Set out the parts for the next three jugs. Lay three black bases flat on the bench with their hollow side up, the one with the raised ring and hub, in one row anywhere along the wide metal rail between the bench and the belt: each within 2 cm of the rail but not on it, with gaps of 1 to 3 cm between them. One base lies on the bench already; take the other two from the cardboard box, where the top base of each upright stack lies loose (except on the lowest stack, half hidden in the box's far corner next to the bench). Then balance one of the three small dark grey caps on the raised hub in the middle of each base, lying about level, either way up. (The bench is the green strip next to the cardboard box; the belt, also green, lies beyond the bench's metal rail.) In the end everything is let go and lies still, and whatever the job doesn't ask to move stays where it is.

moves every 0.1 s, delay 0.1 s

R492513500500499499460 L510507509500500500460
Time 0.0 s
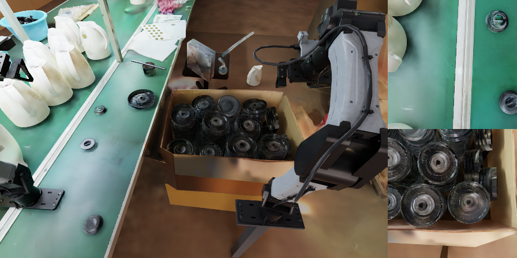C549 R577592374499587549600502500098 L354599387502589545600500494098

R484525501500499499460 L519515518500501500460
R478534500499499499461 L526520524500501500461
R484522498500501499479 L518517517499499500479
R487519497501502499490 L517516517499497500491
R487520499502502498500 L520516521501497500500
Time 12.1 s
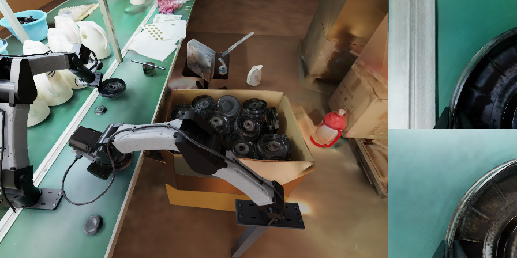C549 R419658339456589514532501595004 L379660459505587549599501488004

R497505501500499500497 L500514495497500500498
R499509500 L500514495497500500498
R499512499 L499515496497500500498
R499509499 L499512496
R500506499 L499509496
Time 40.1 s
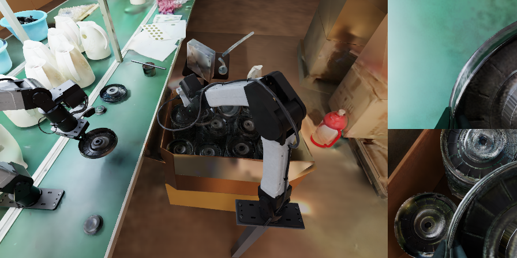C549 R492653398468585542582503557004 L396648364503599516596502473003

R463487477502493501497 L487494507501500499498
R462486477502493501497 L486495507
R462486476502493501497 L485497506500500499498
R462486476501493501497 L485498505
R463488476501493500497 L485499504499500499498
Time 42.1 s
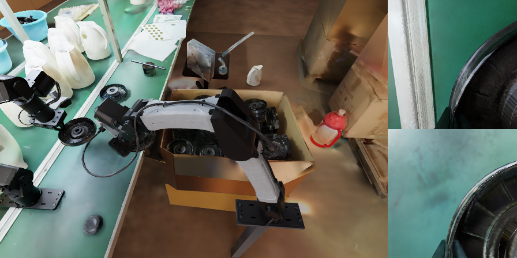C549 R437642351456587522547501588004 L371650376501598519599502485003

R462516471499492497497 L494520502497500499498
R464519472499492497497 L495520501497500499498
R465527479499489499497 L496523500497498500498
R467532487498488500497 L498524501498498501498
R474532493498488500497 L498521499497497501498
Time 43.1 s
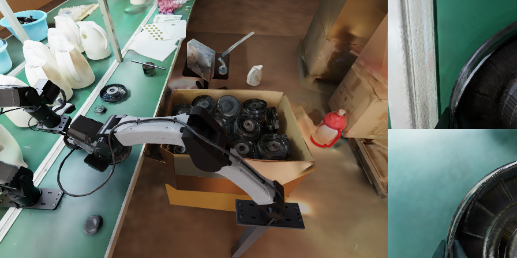C549 R418650342451586515532502595004 L369661379500598519599502487003

R499535491499498494497 L499512497
R499534490499498495497 L499511497
R499532490499498495497 L498512497497500499498
R501534490499498494497 L498512497
R501533491499499494497 L499510496
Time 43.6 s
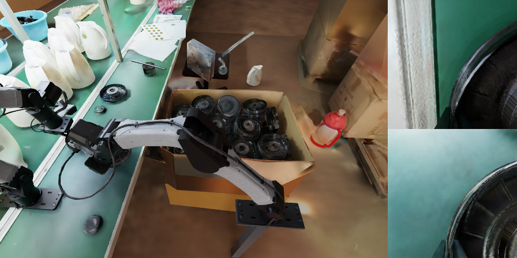C549 R417653342452586514532502595004 L369663380500598519599502487003

R501531492499499494497 L500508496
R502529492499499495497 L500507496
R501527493499499495497 L500507497
R502526493499499495497 L500507497
R501525493499499495497 L500507496
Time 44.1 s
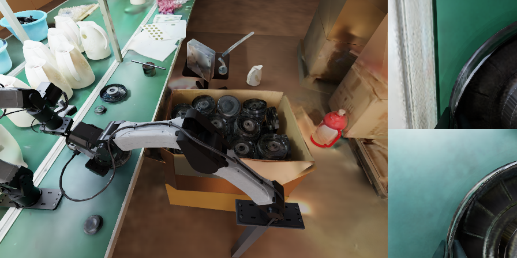C549 R417655341452587514532502595004 L369664380500598519599502487003

R502525493499499495497 L500506496
R502525493499499495497 L500506496
R502525493499499495497 L500506496
R502525493499499495497 L500506497
R502525493499499495497 L500506497
R501522493499499496497 L500505497
R501514495500499497497 L499505497
R500505498 L499505497
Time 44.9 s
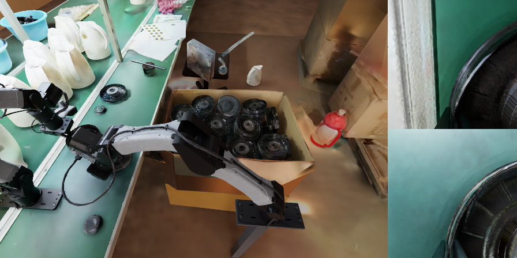C549 R418661339456589513531502595004 L369665380500598518599502487003

L500504498
L500504498
L500504499
L500504498
L500504498
L500504498
L500504498
L500504498
R499498501 L500503498
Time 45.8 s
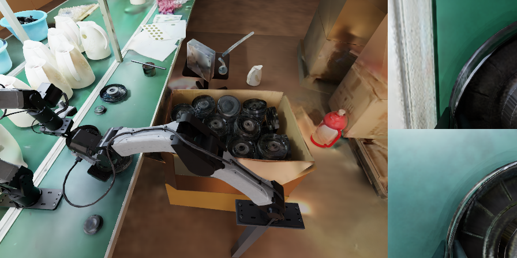C549 R418662339456589513531501595004 L369665379501598517599502487003

R499498500
R499498500
R499498500
R499500500 L500504500
R499503501 L500507500
R499503500500500500535 L500506499500500499522
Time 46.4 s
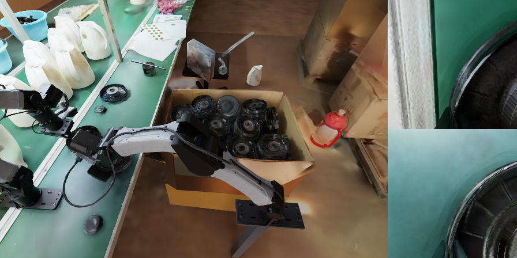C549 R418662339456589513531501595004 L369666379501599517599501487003

R500502500500500500535 L500503499500500499522
R499501500500500501521 L500501499500500500514
hold
hold
R501502500
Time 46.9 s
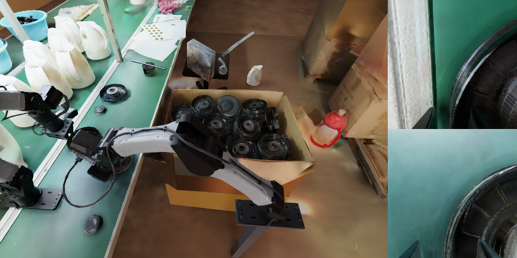C549 R417662339456589513531501595038 L369667379502599517599500487023

R501478500 L500476500
R502456499 L500452501
R503441502500502502500 L502446512505500500540
R502436505501505507500 L505451526511501499540
R511442506501506505500 L505465519507501499540
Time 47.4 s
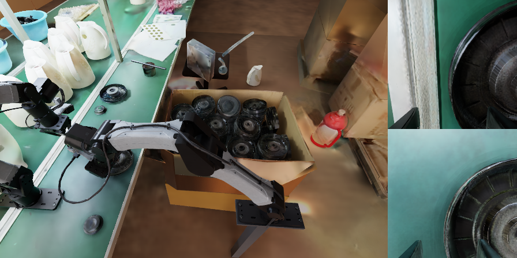C549 R420655339461591513531500595038 L369658378502599514599500487054

R520441509501508506540 L506473518504502500523
R525438513501509509540 L508476523505502500510
R534442514501509508539 L509479524504502500500
R539455516501510506521 L510484523503502500500
R543468520501510504510 L511485524503502500500
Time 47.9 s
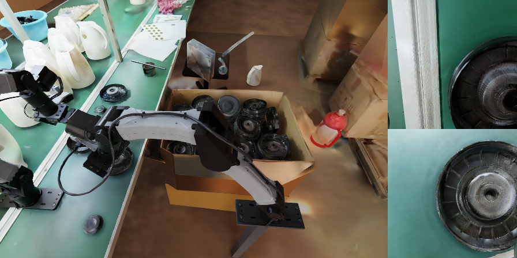C549 R429641339460590516537500593093 L370650385502598517599500486085

R546475520500510503500 L511486525503502500500
R546476520500510503500 L512487525503502500500
R546474519501510504500 L512488525503502500500
R545474518501510505500 L512489524503502500500
R532478514501508505500 L509490518503501500500
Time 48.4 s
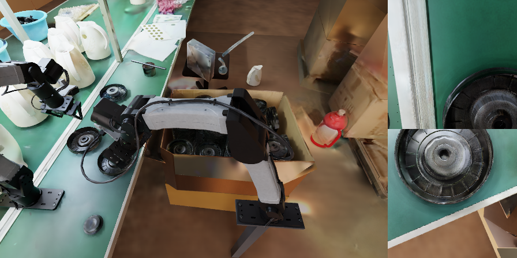C549 R448635345463591520547500588098 L374648394503598519599500484085

R532479514501508504500 L509491519503501500500
R537482513500508504500 L510491522503502500500
R545481515500509503500 L512491526504502500500
R532480514501507504500 L510491520504501500500
R532480512501507504500 L511491520504501500500
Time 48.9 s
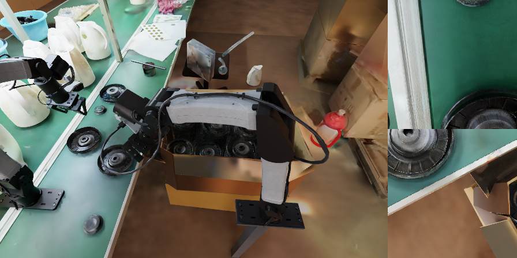C549 R460632348463590523553500585098 L376649399503598519598500482085

R539485511500507503500 L511490524504501500500
R547485514500509502500 L513491528504502500500
R534484511501507503500 L510492521504501500500
R533484509501506503500 L510492520504501500500
R539488509500506502500 L511492523504502500500
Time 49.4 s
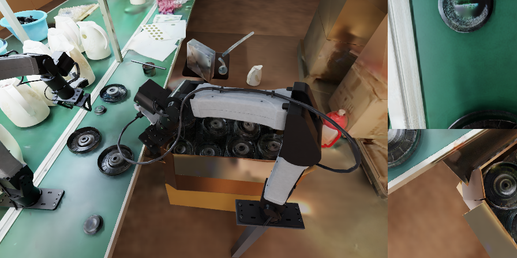C549 R473628352464589527560500580098 L378649405504598520598500481085

R548487512500508502500 L513493528504502499500
R534487509500505503500 L510493521504501500500
R533487507500504503500 L511495521504502500500
R538490507499504501500 L512496523504502499500
R546490508499506501500 L513498527505502499500
